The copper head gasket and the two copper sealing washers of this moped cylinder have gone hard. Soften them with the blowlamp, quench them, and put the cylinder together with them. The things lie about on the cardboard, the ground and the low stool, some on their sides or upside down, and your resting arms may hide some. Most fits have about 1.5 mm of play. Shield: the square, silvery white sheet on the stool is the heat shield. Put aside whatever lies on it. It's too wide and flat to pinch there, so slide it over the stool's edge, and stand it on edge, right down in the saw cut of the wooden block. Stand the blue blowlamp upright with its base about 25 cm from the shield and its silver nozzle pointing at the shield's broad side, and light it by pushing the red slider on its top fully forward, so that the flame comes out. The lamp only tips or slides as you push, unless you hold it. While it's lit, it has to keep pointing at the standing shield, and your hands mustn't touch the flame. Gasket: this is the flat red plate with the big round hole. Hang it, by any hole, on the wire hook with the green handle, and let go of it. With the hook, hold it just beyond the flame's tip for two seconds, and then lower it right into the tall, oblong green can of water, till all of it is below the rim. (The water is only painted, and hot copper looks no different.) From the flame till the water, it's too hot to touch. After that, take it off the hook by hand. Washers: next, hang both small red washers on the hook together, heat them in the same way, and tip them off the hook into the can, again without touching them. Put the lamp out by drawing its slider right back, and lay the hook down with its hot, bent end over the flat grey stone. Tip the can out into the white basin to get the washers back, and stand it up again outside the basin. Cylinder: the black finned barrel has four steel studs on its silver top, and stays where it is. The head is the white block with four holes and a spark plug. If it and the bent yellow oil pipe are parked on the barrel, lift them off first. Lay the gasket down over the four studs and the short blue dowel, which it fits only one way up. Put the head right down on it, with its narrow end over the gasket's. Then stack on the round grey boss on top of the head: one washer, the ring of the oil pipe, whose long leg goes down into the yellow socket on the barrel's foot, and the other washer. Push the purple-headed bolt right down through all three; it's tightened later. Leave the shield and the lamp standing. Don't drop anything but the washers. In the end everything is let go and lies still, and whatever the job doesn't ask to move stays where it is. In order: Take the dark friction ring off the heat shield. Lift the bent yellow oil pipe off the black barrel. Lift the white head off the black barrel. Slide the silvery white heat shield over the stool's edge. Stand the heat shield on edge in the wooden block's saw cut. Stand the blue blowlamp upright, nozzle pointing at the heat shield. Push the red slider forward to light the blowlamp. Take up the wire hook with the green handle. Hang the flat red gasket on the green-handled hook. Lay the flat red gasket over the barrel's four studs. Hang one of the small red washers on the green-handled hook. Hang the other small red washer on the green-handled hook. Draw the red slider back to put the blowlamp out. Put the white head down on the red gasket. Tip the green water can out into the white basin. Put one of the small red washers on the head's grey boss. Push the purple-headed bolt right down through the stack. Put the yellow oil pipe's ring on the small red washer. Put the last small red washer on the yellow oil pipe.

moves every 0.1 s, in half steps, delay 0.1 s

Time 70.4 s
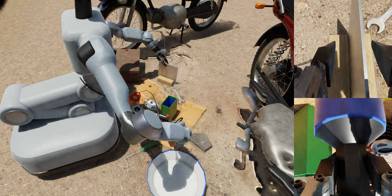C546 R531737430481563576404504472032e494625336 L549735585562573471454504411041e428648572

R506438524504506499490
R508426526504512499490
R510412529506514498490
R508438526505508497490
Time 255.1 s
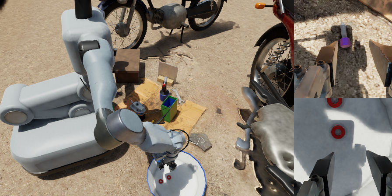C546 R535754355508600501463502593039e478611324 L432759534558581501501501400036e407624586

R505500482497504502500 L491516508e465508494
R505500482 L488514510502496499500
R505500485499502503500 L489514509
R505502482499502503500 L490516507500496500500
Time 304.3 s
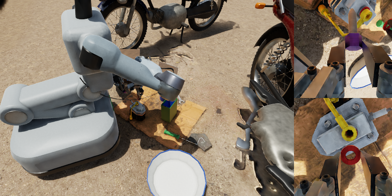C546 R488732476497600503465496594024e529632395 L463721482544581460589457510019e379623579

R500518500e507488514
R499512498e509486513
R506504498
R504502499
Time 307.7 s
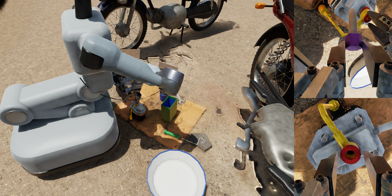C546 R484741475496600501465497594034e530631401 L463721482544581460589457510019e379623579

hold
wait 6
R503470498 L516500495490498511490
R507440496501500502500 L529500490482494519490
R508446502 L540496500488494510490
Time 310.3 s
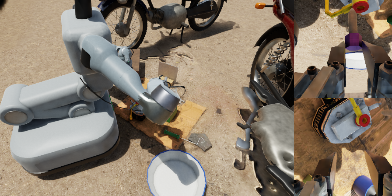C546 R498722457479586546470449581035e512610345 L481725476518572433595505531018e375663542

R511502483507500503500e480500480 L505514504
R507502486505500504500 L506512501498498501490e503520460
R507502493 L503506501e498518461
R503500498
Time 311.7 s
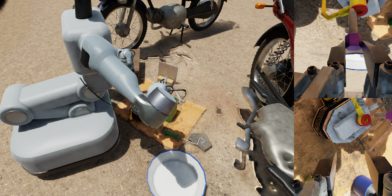C546 R499722455478584549471446579035e509610343 L483728474517571432595507532019e377669532

L513502494
L511502491
L509502492
L508506495
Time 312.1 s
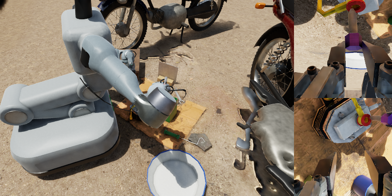C546 R499722455478584549471446579035e509610343 L485729473517571432595508532019e379671530

L508508497
L504508499
L503508501
L503508501
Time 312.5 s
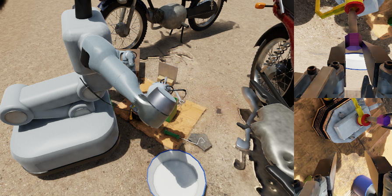C546 R499722455478584549471446579035e509610343 L486730473517571432594508532019e379671529

L502508499
L503508501e505506490
L503510501e504506488
L501510502
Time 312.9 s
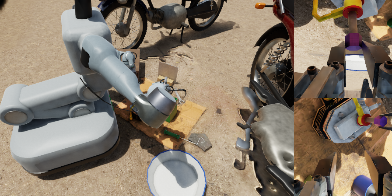C546 R499722455478584549471446579035e509610343 L486732473518571432595507532019e380672528

L501510504
L502508503
L503508501
L503510501
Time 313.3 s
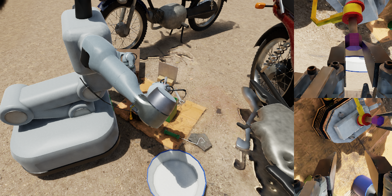C546 R499722455478584549471446579035e509610343 L486734473517571432594508532019e380672528

L503510501
L503512501
L503512501
L500512500
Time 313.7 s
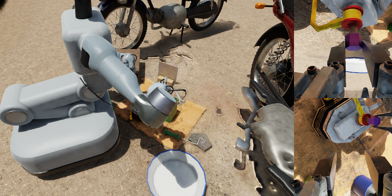C546 R499722455478584549471446579035e509610343 L486736474518571432594507532019e380672527

L500514500
L500512500
L499508498e504504488
L499508498e504504488
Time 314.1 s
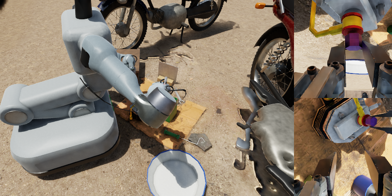C546 R499722455478584549471446579035e509610343 L486738474518571432595507532019e380672527

L500508500
L498508501
L498508501
L498512501
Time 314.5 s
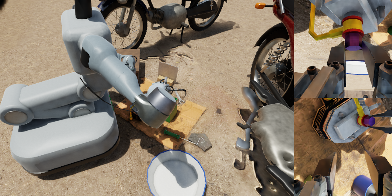C546 R499722455478584549471446579035e509610343 L486739474518571432595507532019e380673525

L500500500
L500500500500500500490
hold
hold
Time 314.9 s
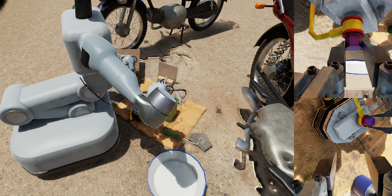C546 R499722455478584549471446579035e509610343 L486739474518571431595507531019e380673525

L500502500500500500516
L500502500500500500516
L500500500500500500513
hold
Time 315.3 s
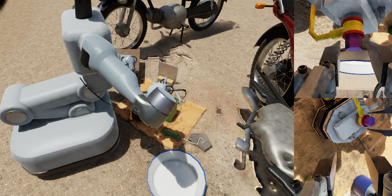C546 R499722455478584549471446579035e509610343 L486739474518571431595507531033e380673526

hold
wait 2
L494478520
L487456542
L473444554511502491500
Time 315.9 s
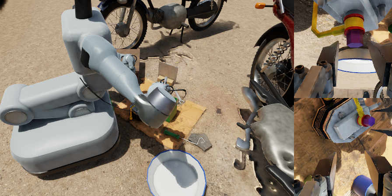C546 R499722455478584549471446579035e509610343 L485735477517570431595507531033e376670528

L460440548518506481500
L449448528522508476500
L450458518524508475500
L448462508523508477500
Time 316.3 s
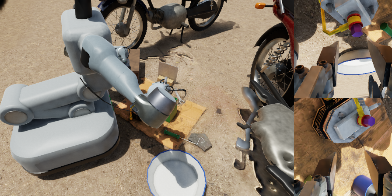C546 R499722455478584549471446579035e509610343 L476725485526577442596487526033e363660532

L449464510523508477500
L451464508521510477500
L451466508522508479500
L469480504512504490500e454450485
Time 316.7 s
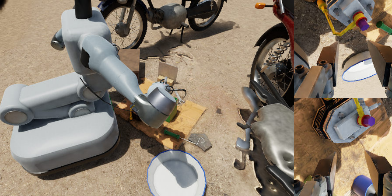C546 R499722455478584549471446579035e509610343 L467719488537581454593466517033e349647532

L484492494e484486487
hold
hold
hold
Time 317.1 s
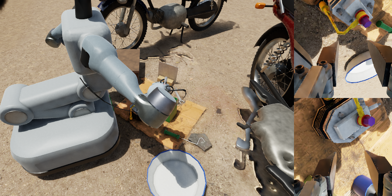C546 R499722455478584549471446579035e509610343 L466718487537581454593466516033e345642531

hold
hold
hold
hold
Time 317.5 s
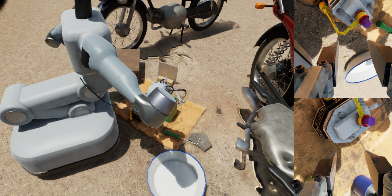C546 R499722455478584549471446579035e509610343 L465718487537581454593466516033e345642530

hold
hold
hold
hold
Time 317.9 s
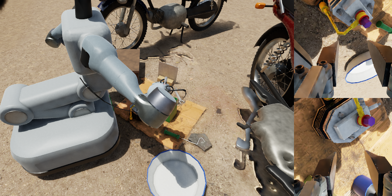C546 R499722455478584549471446579035e509610343 L465718487537581454593466516033e345642530

hold
hold
hold
hold
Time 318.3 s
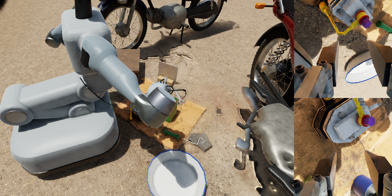C546 R499722455478584549471446579035e509610343 L465718487537581454593466516033e345642530

done
